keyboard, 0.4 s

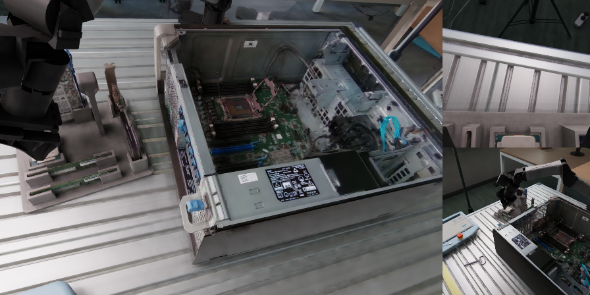R -248 437 279, -48 84 -24, -45 0 89, 44. Camera 476, 15 80 58, 98 -18 0

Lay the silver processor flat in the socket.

-
